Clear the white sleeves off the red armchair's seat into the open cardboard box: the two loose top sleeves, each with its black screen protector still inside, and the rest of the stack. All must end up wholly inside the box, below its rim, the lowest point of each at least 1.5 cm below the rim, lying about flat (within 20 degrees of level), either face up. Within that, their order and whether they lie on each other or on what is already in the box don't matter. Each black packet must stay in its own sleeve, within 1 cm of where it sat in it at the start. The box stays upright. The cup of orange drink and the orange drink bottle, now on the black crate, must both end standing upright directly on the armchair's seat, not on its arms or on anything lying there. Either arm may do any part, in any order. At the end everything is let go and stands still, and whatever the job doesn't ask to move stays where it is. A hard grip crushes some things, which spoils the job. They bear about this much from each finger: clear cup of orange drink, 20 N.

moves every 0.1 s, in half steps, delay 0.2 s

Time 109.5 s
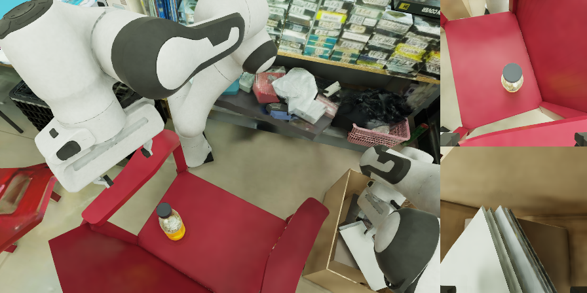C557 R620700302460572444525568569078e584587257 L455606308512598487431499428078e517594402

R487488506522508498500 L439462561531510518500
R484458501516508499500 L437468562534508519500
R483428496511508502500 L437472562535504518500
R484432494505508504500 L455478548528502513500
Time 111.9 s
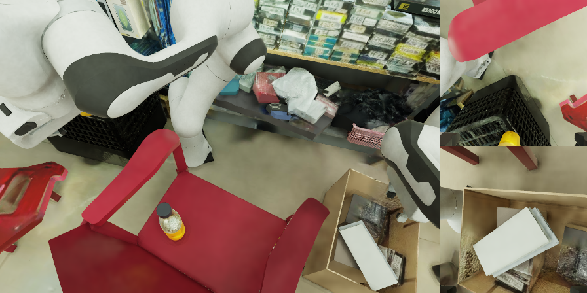C557 R621656304491591459530542586078e575580222 L427600334486592536429516431078e508589395

R488478489492508498500 L502496503
R488482489490508499500 L503498501
R487486487488508500500
R487488487488508500500
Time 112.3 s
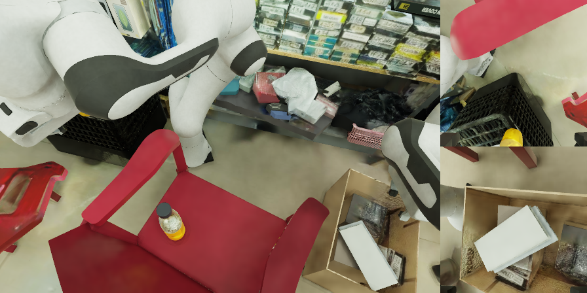C557 R621654304493591459530541586078e575580221 L427599334485592537429516432078e509589394

R488490489489508502500
R488490489491508501500
R490490492491508501500
R494494494494506502500
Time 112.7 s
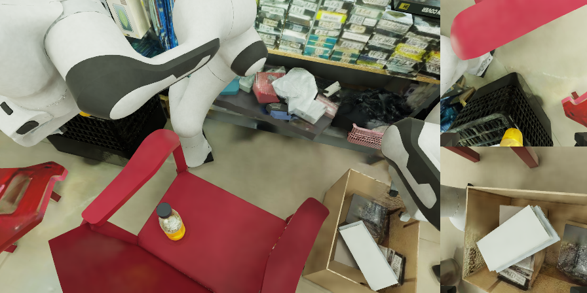C557 R620654304493590457531543585078e575580221 L427599334485592537429516432078e509589394

R498498497
hold
hold
R501502502
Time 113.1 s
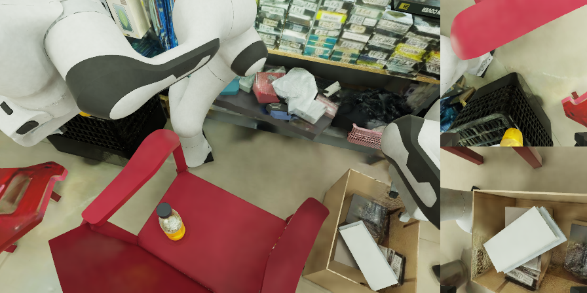C557 R619652303492589455533545583078e575580221 L427599334485592537429516432078e509589394

R499502503
R499502503
R498502504
hold
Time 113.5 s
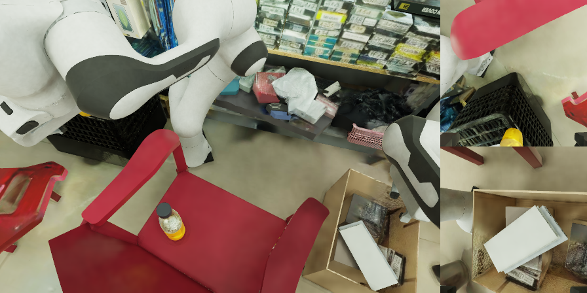C557 R620653303491589455533545583078e575580221 L427599334485592537429516432078e509589394

hold
hold
hold
hold
hold
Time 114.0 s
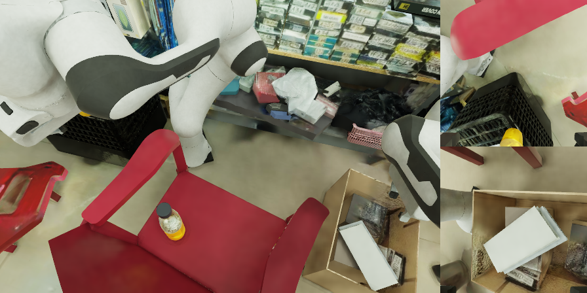C557 R619653303491589455533545583078e576580222 L427599334485592537429516432078e509589394

L494504509500502500500e496498505
L480510532504510502500e489494519
L457520566509524506500e477486538
L432536601515536509500e458478560
L411562624523546514500e438472581
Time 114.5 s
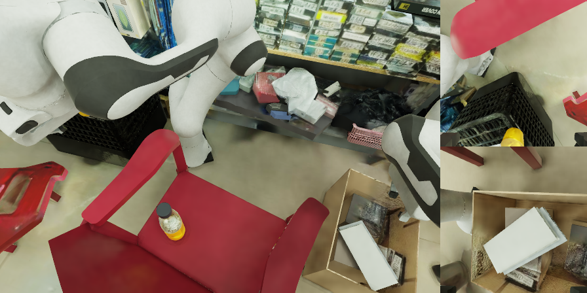C557 R619653303491589455533545583078e576580222 L425599338486591540426517434078e508589396

L396590634532552517500e417468589
L387618632541550523500e400468588
L385638621550544530500e389470579
L391652604556534535500e385476565
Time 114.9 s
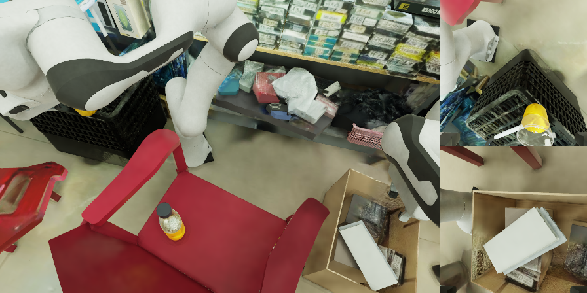C557 R619653303491589455533545583078e576580222 L411608359493583556412520458078e499585405

L403656586558522541500e385482550
L417650567557510544500e391486534
L433636551553500545500e403492522
L446614535546492542500e418494513
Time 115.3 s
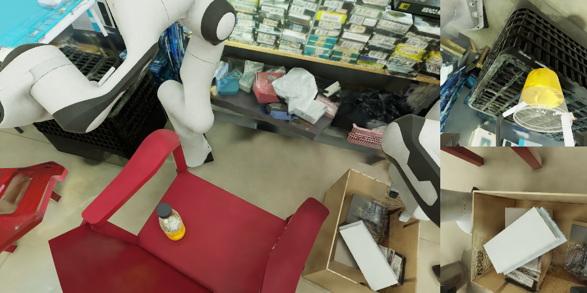C557 R619653303491589455533545583078e576580222 L395630376492561579404516478078e484582413

L461590520535488537500e437498505
L473562510523486528500e457500504
L484536501510490520500e477500505
L491516497503492515500
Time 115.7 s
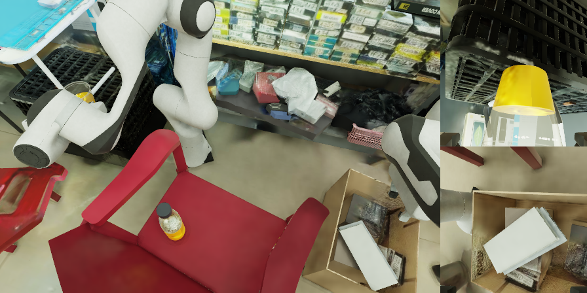C557 R619653303491589455533545583078e576580222 L388645381482540590403506478078e473581414

L491506494498494511500
L493504493497496509500
L494504494497496509500
L494504494497496507500
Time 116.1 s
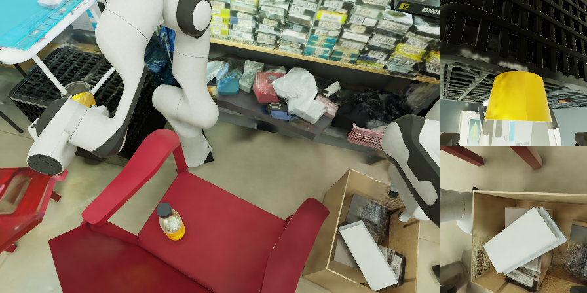C557 R619653303491589455533545583078e576580222 L388646381480537591403504477078e471581413

L495504496497496507500
L499504498
hold
hold
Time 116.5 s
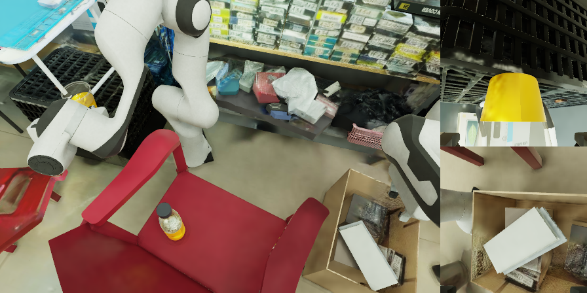C557 R619653303491589455533545583078e576580222 L387646381477537590403500475078e471581414

hold
hold
hold
hold
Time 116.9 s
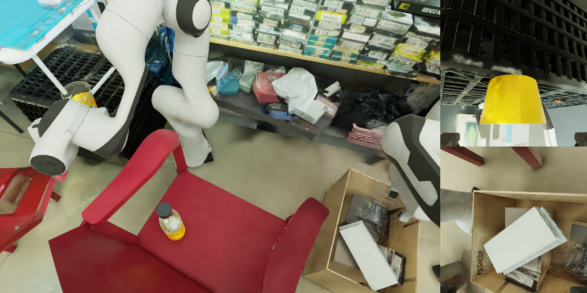C557 R619653303491589455533545583078e576580222 L387647381476538590403499475078e471581415

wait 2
L497520514507500500500
L497540528513500501500
L493548540513500501500
L491546546513502501500
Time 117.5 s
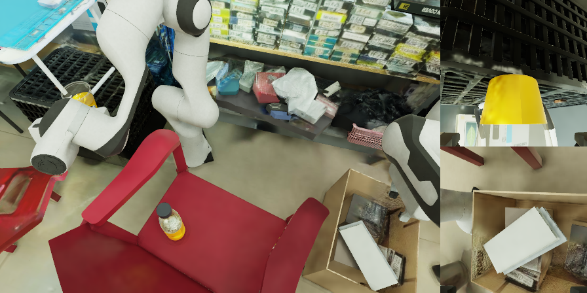C557 R619653303491589455533545583078e576580222 L387648382476536590403500474078e471581415

L489532543508502502500
L487520539506502501500
L488512536
L489508538
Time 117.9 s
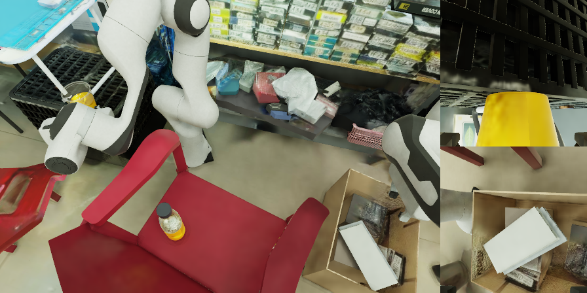C557 R619653303491589455533545583078e576580222 L386654388475532591404500474078e471581416

L489506538
L490504540
L495502529
L499500520
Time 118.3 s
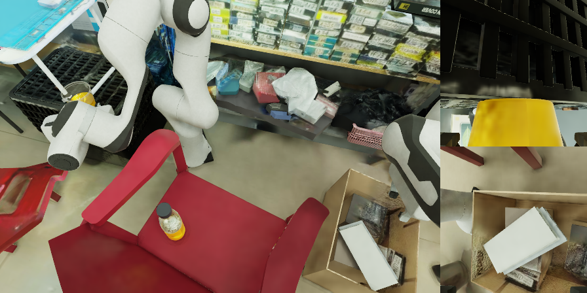C557 R619653303491589455533545583078e576580222 L384655394475531592403500474078e471581417

L499498510
L499496506
L499496506
L499496506
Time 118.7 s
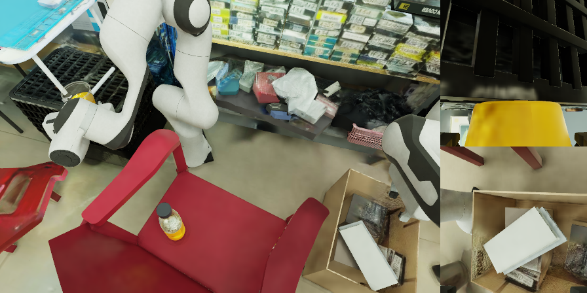C557 R619653303491589455533545583078e576580222 L384656395475531592403500474078e472582418

L498496504502500499495
L498498501502500499495
L500498500502500499495
L502498499502500499495
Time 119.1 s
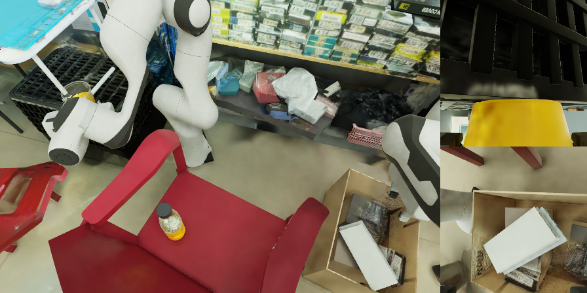C557 R619653303491589455533545583078e576580222 L384655396476531592403499475070e472582418

L501498497502500499495
hold
hold
hold
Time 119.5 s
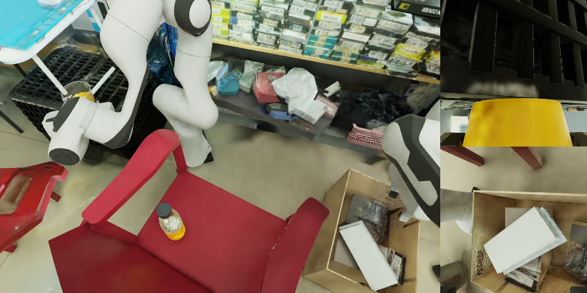C557 R619653303491589455533545583078e576580222 L384655396476531592403500475066e472582418

hold
L500498500500502500495
L500498500500502500495
L500498500500502500495
L500498500500502500508
hold
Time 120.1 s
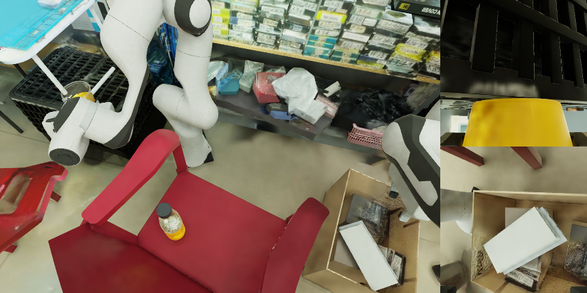C557 R619653303491589455533545583078e576580222 L384655396476531592403500474065e472582418

L500482500
L500466500
L511446491
L520432483
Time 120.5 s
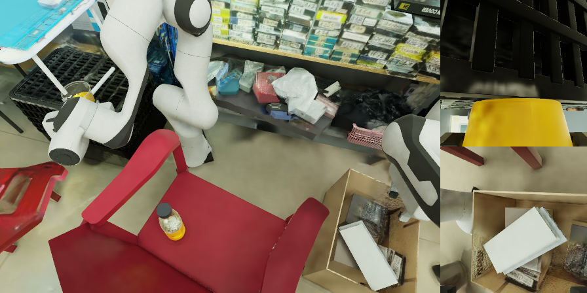C557 R619653303491589455533545583078e576580222 L384655396476531592403500475065e473582418

L540420467497504499500
L561416454497508499500
L571414445497508499500
L576414437497508499500
